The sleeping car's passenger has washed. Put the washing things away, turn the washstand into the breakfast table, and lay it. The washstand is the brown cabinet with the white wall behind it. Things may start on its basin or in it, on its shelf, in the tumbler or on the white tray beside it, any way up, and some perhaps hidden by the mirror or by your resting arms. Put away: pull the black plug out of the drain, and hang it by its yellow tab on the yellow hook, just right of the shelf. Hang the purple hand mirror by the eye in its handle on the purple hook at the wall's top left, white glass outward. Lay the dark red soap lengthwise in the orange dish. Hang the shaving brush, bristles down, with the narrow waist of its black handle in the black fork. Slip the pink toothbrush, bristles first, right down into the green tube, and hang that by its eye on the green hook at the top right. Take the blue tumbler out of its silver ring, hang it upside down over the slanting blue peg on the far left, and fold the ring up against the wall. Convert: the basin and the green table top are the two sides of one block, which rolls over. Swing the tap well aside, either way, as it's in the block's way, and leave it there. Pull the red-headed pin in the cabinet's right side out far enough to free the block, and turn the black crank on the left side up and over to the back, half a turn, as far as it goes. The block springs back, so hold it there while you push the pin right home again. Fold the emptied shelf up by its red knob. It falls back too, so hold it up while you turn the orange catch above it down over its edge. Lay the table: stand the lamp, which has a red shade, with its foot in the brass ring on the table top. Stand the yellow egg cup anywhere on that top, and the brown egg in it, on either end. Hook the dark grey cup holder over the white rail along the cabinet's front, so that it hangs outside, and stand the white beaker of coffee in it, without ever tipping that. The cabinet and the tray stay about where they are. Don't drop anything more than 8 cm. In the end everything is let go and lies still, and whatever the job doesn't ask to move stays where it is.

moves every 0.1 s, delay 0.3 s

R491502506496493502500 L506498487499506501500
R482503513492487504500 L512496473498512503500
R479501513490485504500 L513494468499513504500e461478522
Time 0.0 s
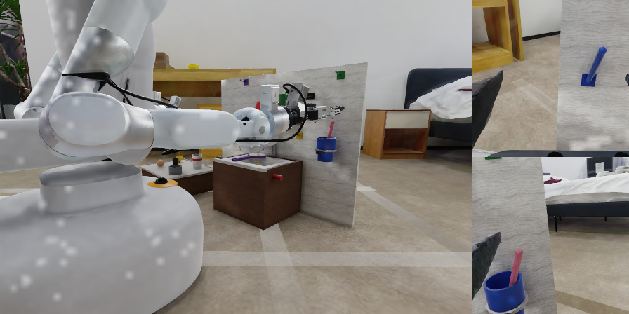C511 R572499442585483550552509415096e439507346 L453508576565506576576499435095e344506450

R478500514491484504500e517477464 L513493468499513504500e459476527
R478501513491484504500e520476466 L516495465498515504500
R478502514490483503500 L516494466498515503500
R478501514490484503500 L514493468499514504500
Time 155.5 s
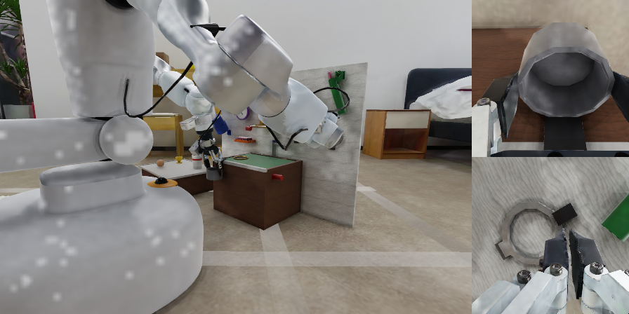C511 R583514480544503590551417477003e501489342 L480569506519597517431501572074e408459552

R480498517502498508505 L497477501
R477500520502499512500 L489472506501500499500
R471496526503498513506 L488480517502500497500e479479509
R470495527504498513500 L485494524502500497500e474482508
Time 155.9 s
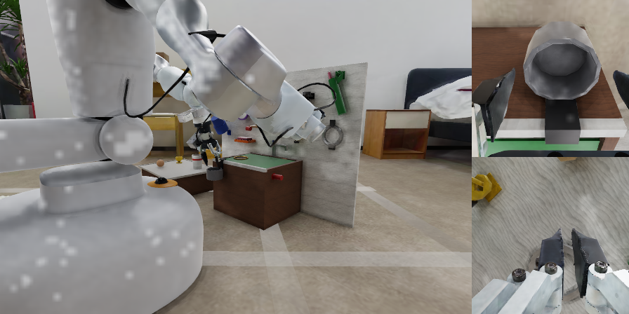C511 R575513487542505591561425476007e499491343 L477561504518597517431500572079e406456553

R472494526504498513506 L481502531503499498500
R471495527503498513505 L481503530502499498500
R472495526503498513507 L482503530502500498500
R471494527504498513505 L482503531503500498500
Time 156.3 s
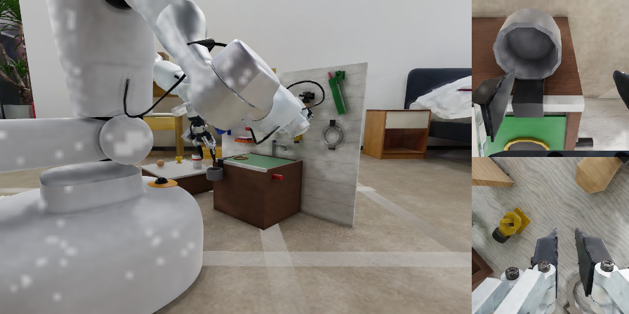C511 R565513495539510592575438475013e498495347 L472556512521596520430501572079e397449556

R472495526503499513506e489518519 L482503530502499498500
R471494526503498513500e489518520 L482503529502499498500
R472492526504498513506 L482502531503499498500
R473494526504499513505 L482503530502500498500e464497494
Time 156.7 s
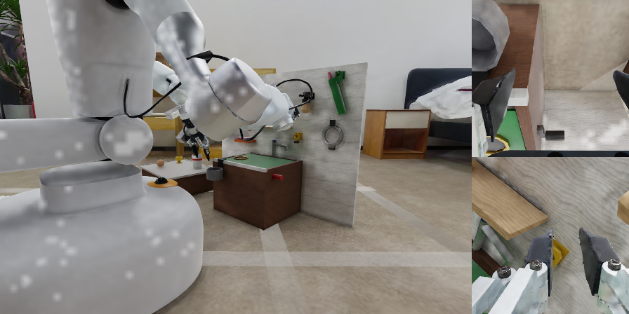C511 R555512505535514593585454474020e496500352 L465557524525594523430501572079e383446557

R471494526504499513507 L482503530502499498500e464498493
R471495526504498513505 L481504532502498498500
R472494526504498513507 L482504532503499498500
R472495526503498513505 L481504533503499498500
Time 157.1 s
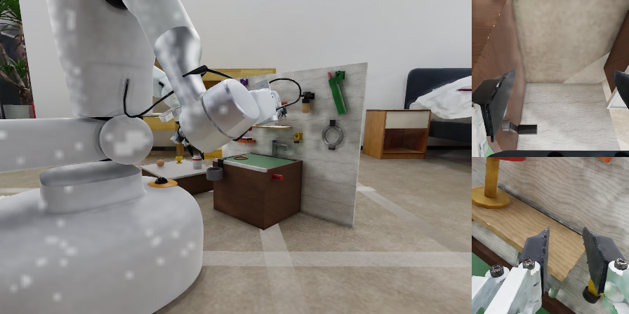C511 R544510515531516594592472474026e492506360 L458558536528592526430501572079e369444555

R471494526503498513506 L481505531502499498500
R472494526503499513500 L480505532502499498500
R482495517502499508500 L480505532503499499500
R492496507502499503500 L479505533503498499500
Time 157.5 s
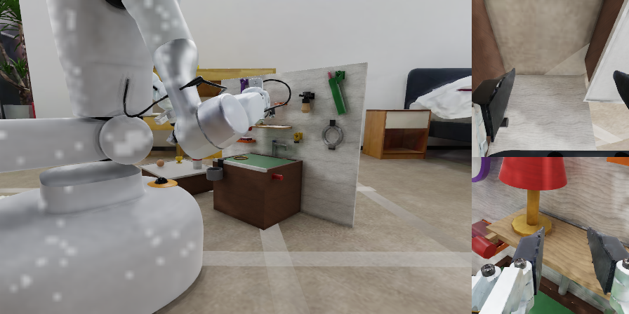C511 R532509525525518595597493476034e487511369 L450560550532590530430501571079e356441551

R500499502 L480504532502499498500
R500500501 L479505533502499498500
L479505533503499499500
L479505533503499499500
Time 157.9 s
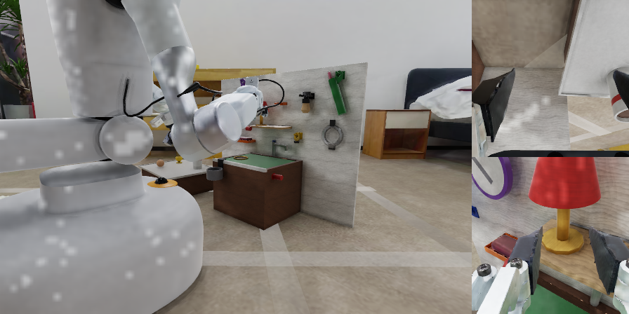C511 R527508529523518596597500476036e485513374 L444561560534588533430501571079e349439548

L479504533502498498500
L479504534502498498500
Re506497498 L479504534503499498500
Re506497498 L479505534503499498500
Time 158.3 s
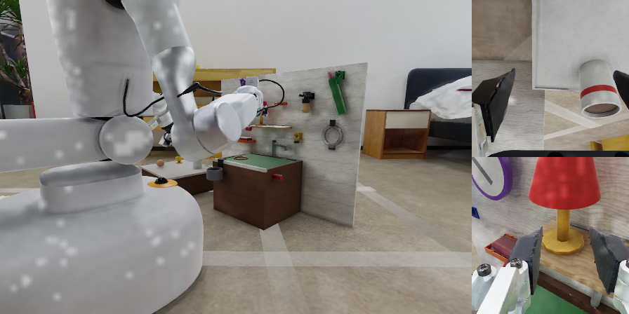C511 R527508529523518596597500477036e485513374 L437562572537586536429501571079e343437545

L478505533503498499500
L479504534503498499500
L479504533503499498500
L478504534503499498500
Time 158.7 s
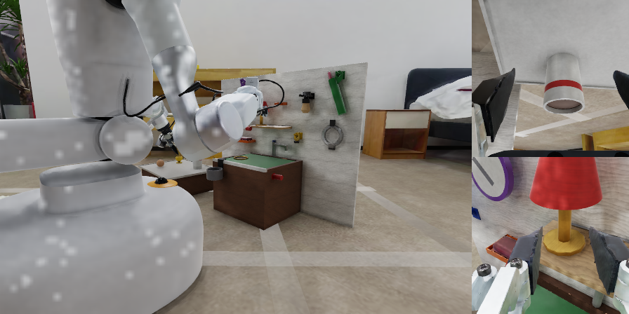C511 R527508529523517596597501477036e486513373 L430564585540583539429501570079e339436542

L477505534502499499500
L478504535503499499500
L485502523
L487503518502499499500
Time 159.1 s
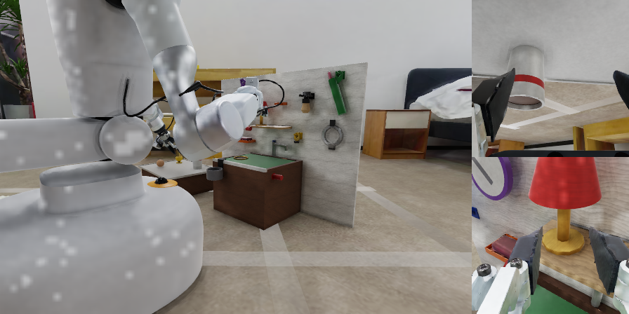C511 R527508529523518596597500477036e486513373 L423565596542581542429501570079e337435542

L490502519
Re506497498 L485503521501499500500
Re506497498 L492501513
L493502510501499499500
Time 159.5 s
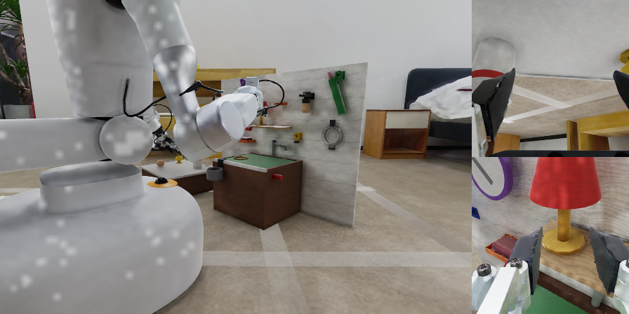C511 R527508529523518596597500477036e486513373 L417566606544578544428501570079e338436542

L494502510
L492502511
L494501510
L495501509501500500500e498504499
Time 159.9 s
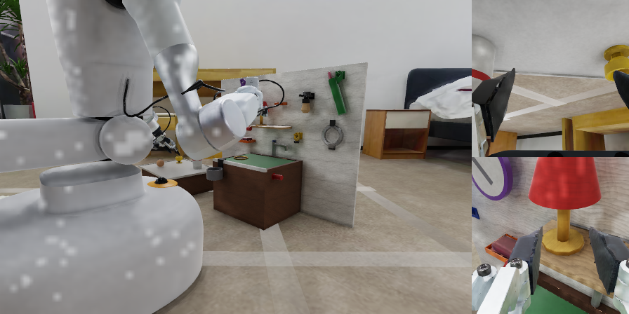C511 R527508529523518596597500477036e487512373 L414567611544577545428501569079e338436542

L495501508e498504499
L496499509501499499500
L496499510
L497500506
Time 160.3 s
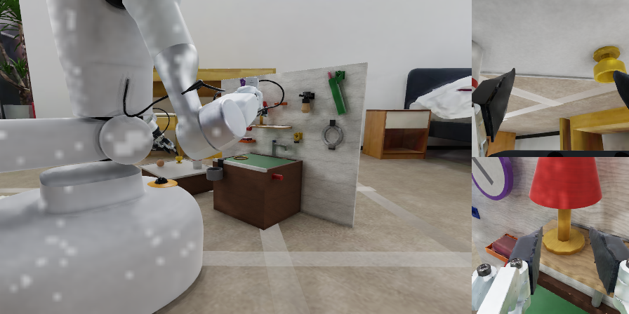C511 R527508529523518596597500477036e487512373 L412568613544577546428501569079e338437542

L499500503
hold
hold
hold
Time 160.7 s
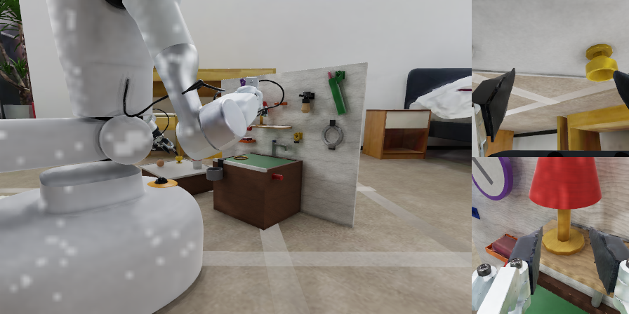C511 R527508529523518596597500477036e488512374 L411568616545576547427500569079e338437542

hold
R503501512
R505503521
R504502520
R503502517
R503502515
R501501514
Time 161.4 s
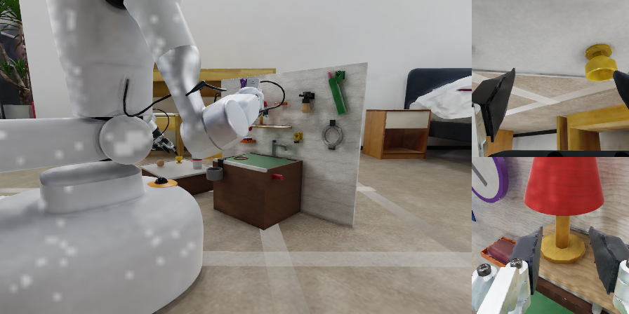C511 R529509534523518596597500476036e489512377 L411568616545576547427501569079e338437542

R500501510
R500500508e507497506
R500501508e508496505
R501501508
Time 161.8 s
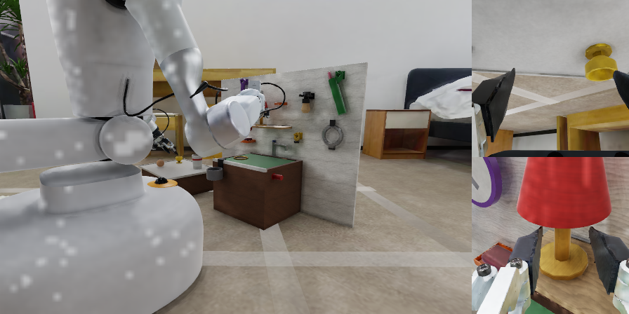C511 R530510539523518596597500476036e490512382 L411568616545576547427501569079e338437542

R502502507
R501501508
R499500506
R498500503500500500464
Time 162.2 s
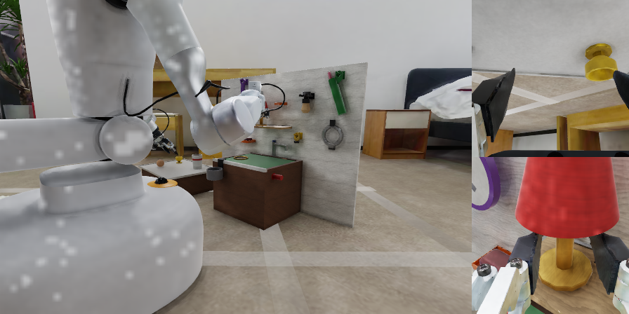C511 R531510542523518596597500476036e492512384 L411568616545576547427501569079e338437542

R499499502500500499464e504498500
R499499501500500500474e504498500
R499500500500500500486
R500500500500500500486
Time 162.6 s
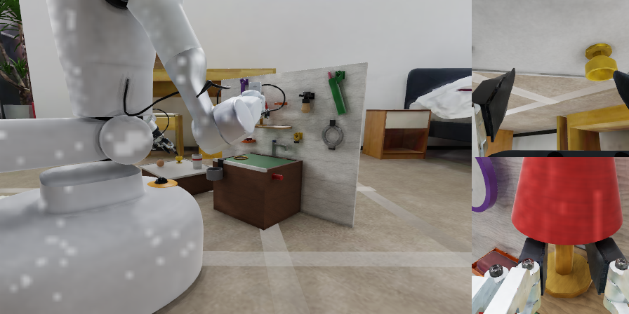C511 R531510544523518596597500476015e493511386 L411568616545576547427501569079e338437542

R500499500500500500486
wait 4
R499488499
R498475497500498500490
R492476485501494501490
R489486474502491502490
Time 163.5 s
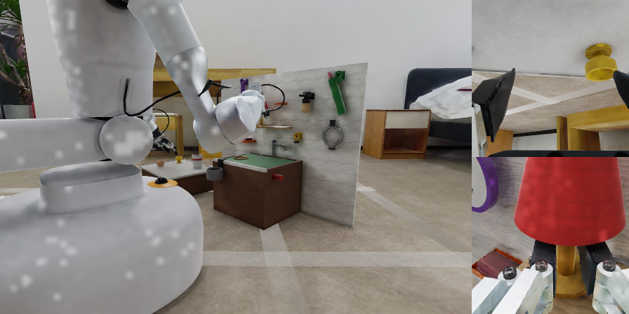C511 R531510544523518595597500476015e494511385 L411568616545576547427501569079e338437542

R487503468500490502490
R487508468500491501490
R486513471501493499490
R486518474502494498490
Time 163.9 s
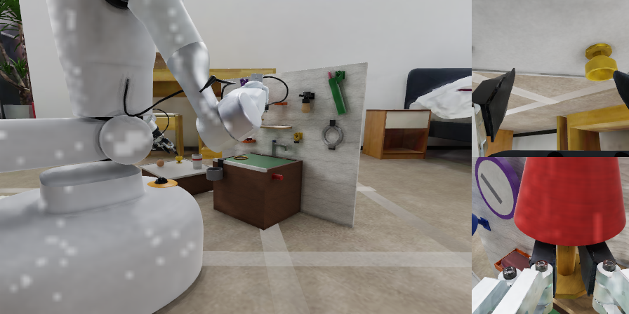C511 R526504537513518597599504486015e496509379 L411568616545576547427501569079e338437542

R485525478502495498490
R485529481501495498490
R484533489500497499490
R485534495499498499490
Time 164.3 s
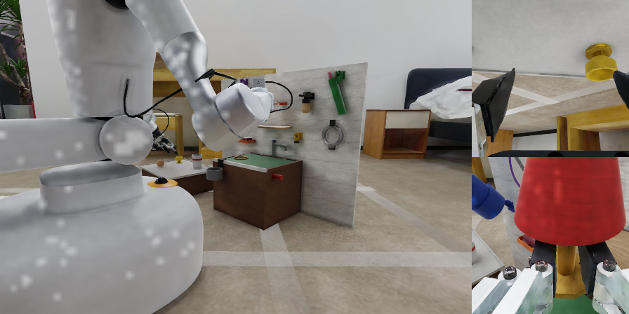C511 R520509526503516599600503497015e496506367 L411568616545576547427501569079e338437542

R484534504
R484532510
R486529513499501500490
R488524513
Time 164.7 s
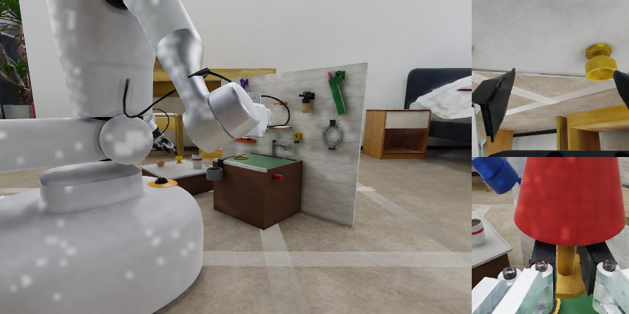C511 R514523522499516599600500501015e492507363 L411568616545576547427501569079e338437542

R490517512
R495509507
R497507506500501500490
R496507507
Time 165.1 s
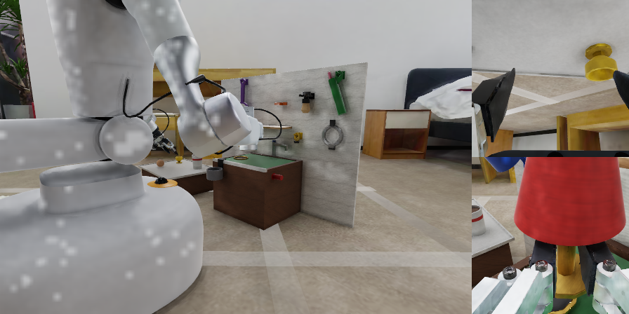C511 R510533526500517599600500500015e489509366 L411568616545576547427501569079e338437542

R494507507
R496506506
R497504506
R497504506
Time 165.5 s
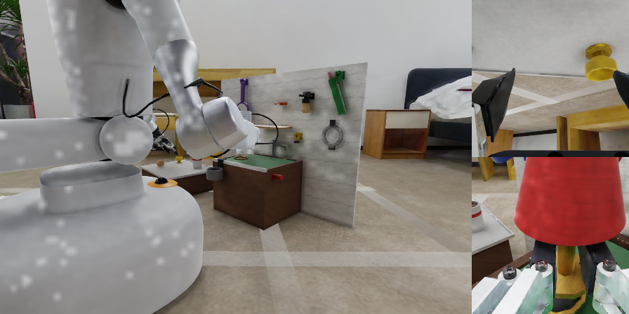C511 R508537528501518598600500499015e488511368 L411568616545576547427501569079e338437542

R497504505500501500490
R497504505
R496502504
R497501502
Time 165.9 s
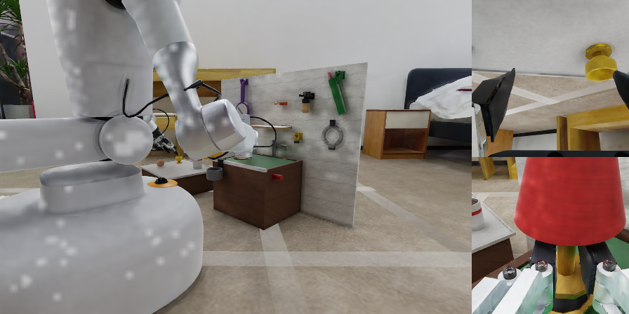C511 R508540530501518598600500499015e487512370 L411568616545576547427501569079e338437542

hold
hold
R500502501
R500506500
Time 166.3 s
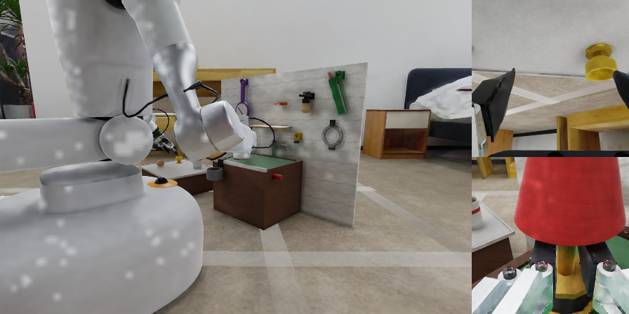C511 R507540531502518598600500498015e486512371 L411568616545576547427501569079e338437542

R500506500
R499504500
R499504500
R499505500
R499506500
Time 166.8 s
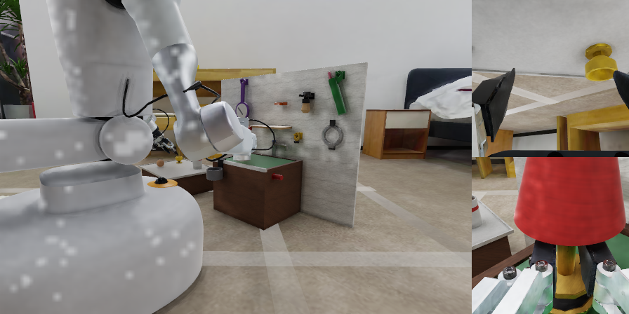C511 R507542531502518598600500498015e486512372 L411568616545576547427501569079e338437542

R499506501
R499506501
R499505500
R499505500
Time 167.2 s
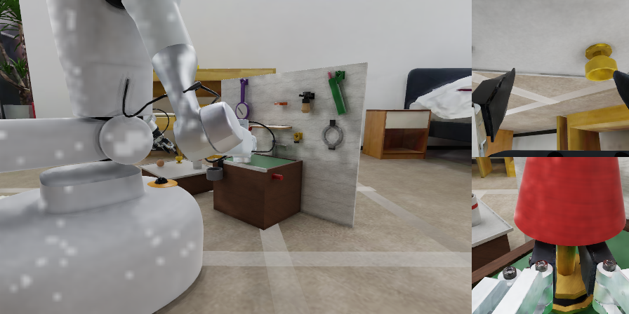C511 R507544531502518598600500498015e486512372 L411568616545576547427501569079e338437542

R499503500
R499502500
hold
hold
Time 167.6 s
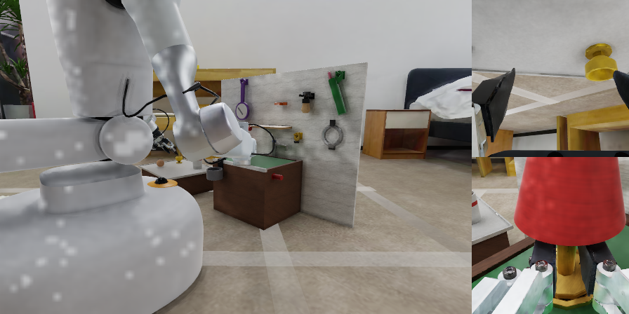C511 R507546531502518598600500498015e486513372 L411568616545576547427501569079e339437542

R500501500500499500514 L498500511500501500496
R500501500500499500514 L495500523
R500499490499500500512 L491499531501501500492
R500497481499500500505 L491498531501501500494
R501499483 L493498520
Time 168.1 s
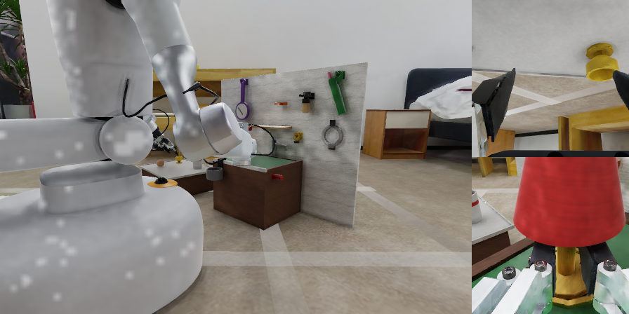C511 R507546531501517598600500499019e486513372 L411568618546576546428501570077e339438543

R502500485 L494498518501500501494
R501498485 L497499517500501500495
R502499484 L496499519
R501499488 L495499514
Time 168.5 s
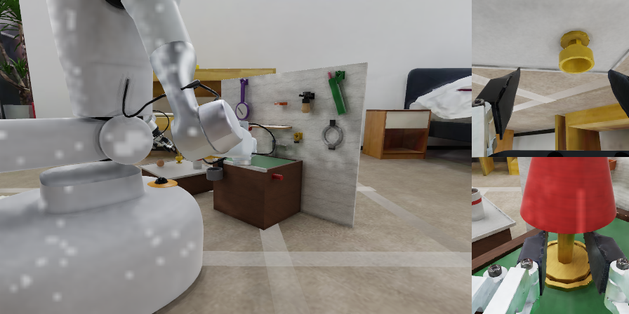C511 R506545526501518598600500499027e486511368 L408568627546576545429501571070e342440545

R501499490 L497500506
R501498490
R501499490
R501499491
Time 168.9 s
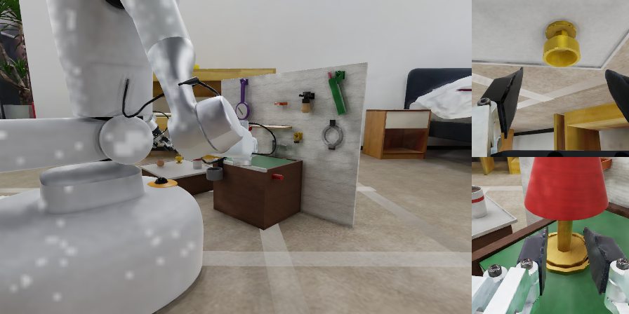C511 R506544521501518598600500499027e485510363 L407567633547576545430501571067e345441546

R501499491
R501499491
R500500493
R501500496
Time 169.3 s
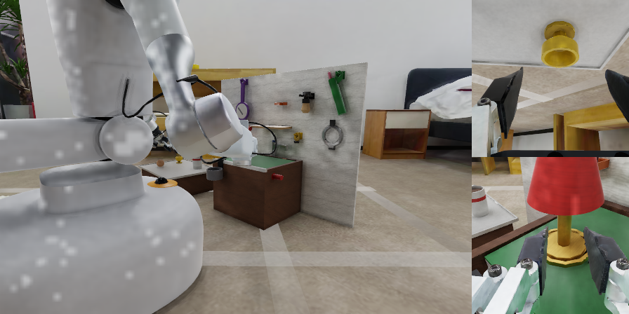C511 R506544519501518598600500499027e485509360 L407567633546576545430501571067e345441546

R501500498
R501500498
R501500498
R501500498
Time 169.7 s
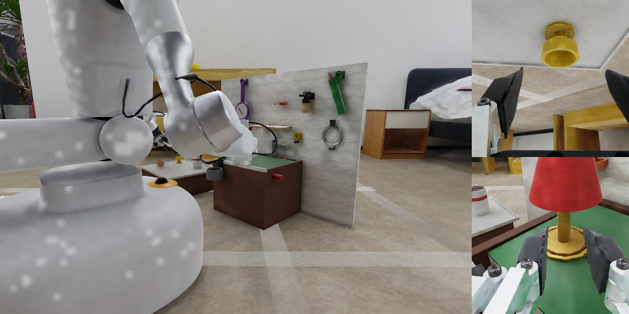C511 R506543517501518598600500499027e485508359 L407567633546576545430501571067e345441546

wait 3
L505509505
L510516510
L510515509
L504512509
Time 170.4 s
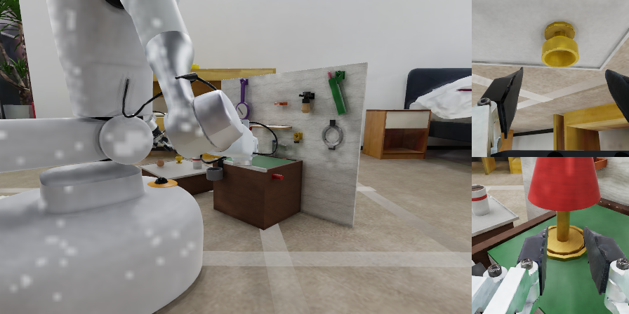C511 R506543516501518598600500499027e485508358 L407568633546576545429501571067e345442546

L502511508
L504510506
L503507504
L502505504
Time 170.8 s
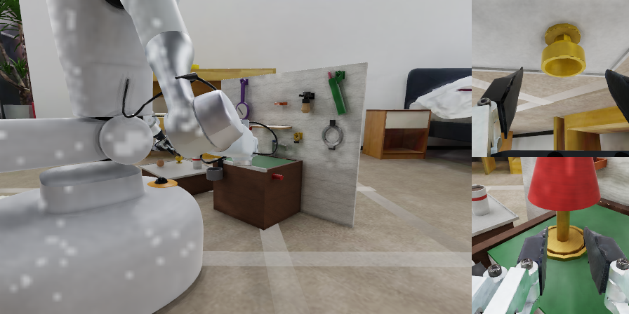C511 R506543516501518598600500499027e485508358 L411574636547576545429501571067e352447549

L502505504
L502506504
L502506504
L502505504
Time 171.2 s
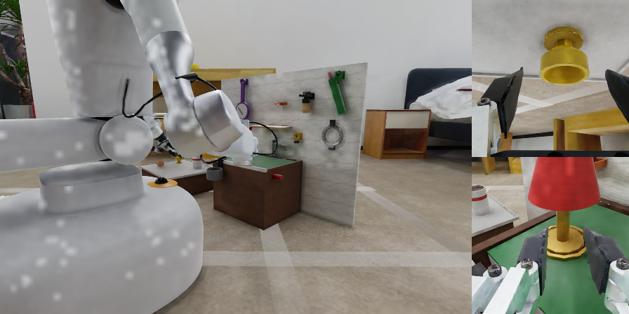C511 R506543516501518598600500499027e485508358 L413577638546576545429501571067e356450550

L502503503
L501501501500500500460
L500500500500500500460
L500499500500500500469
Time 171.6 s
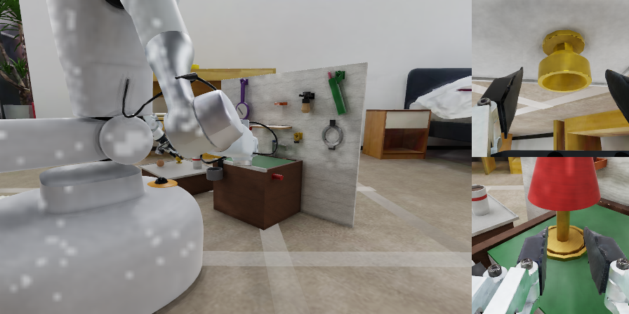C511 R506543516501518598600500499027e485508358 L413579639546576545429501571067e358452550

L500499500500500500485
L500499500500500500485
L500499500500500500485
hold
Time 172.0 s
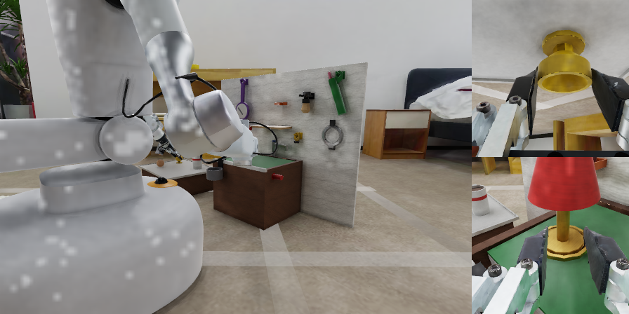C511 R506543516501518598600500499027e485508357 L414579639546576545429501571041e357451550

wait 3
R514481495498507501500 L501488499
R528462491495513502500 L501476497
R526455491496512502500 L506479491500501499490
R521460493497510501500 L511489482500502499490
R519467493497509501500 L514495477
R512476496499506501500 L509496484
R513477496498506501500 L509496485500502499490
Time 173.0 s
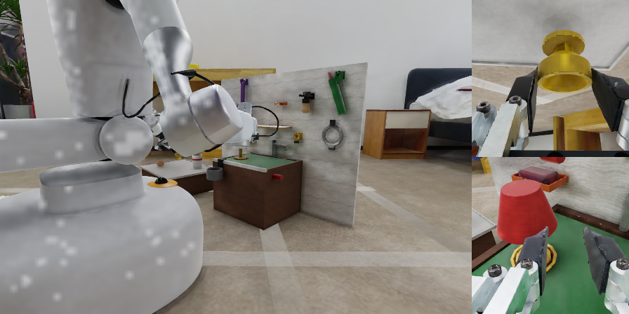C511 R517530513517526595598503481027e485507354 L415572636546576545430500571041e352446549

R517476494496508502500 L509495483
R520464495497509501500 L511495480500502500490
R513473498499506500500 L510497485
R513473498499506500500 L509496485499502499490
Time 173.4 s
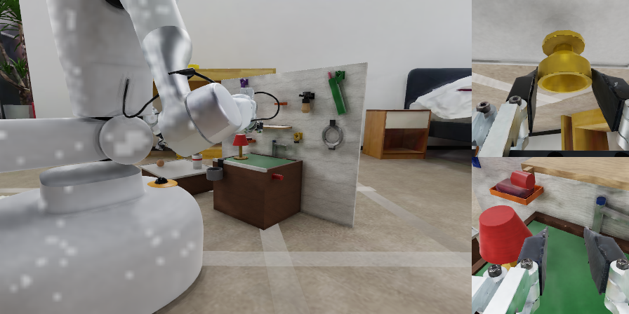C511 R522523510525531592596504472027e485507354 L417570631547576545431500572041e349444548

R517474495497508502500 L509495483
R521463496498509501500e516499515 L511494480500502500490
R514474498499507500500e521494508 L510496484
R513475497498506499500 L509496485
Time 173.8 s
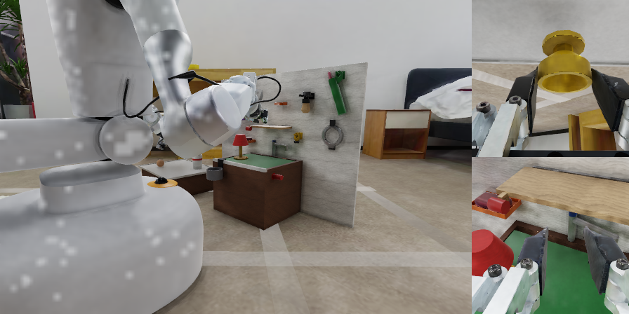C511 R529513508534536587592503462027e485508357 L420569625548576544433500574041e347442547

R515475495496507501500 L508495483500501500490
R520465495497509500500e556468508 L512494479
R515475497497505498500 L509496485500502499490
R514476497497505498500 L509496485
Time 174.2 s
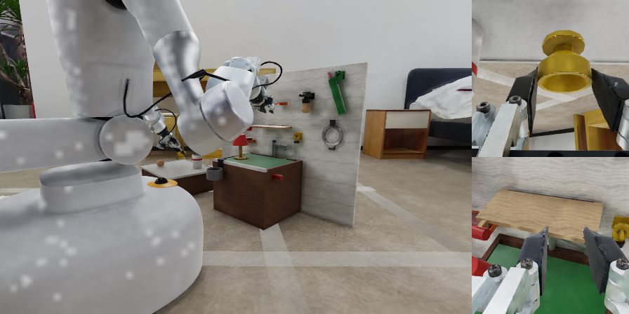C511 R537502506544541580586506450027e495505362 L424567617548576543434500575041e344440546

R517475494496508501500e536474514 L508496483500501500490
R521465494496509500500e541468517 L511495479499502499490
R516473496498506498500 L509496485
R515474498498505499500 L507496487500501500490
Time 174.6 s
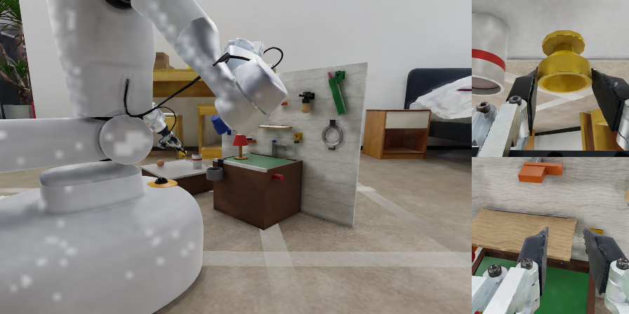C511 R542494504551545574581504442027e508497366 L426565612549576542435499576041e342439545

R517475495496508501500e524478519 L509494484501502500490
R523464495497510500500e527473524 L512494479
R515475498498506500500 L508496486
R507487501 L511494481500502499490
